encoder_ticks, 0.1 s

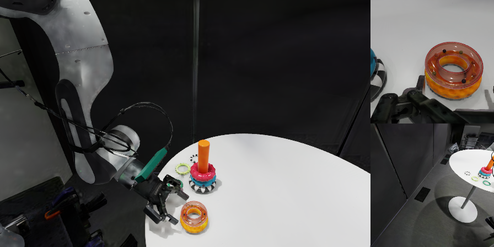R joints 5 31 -11 -144 -117 127 -2, 436 -210 36, 37 -79 -49, -91 -42 0, 88. Camera 186 -484 542, 61 63 -47, 72 -70 -1
2111,2404,1922,415,717,3492,2022,88

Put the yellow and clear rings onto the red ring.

2093,2438,1916,450,696,3510,2028,88
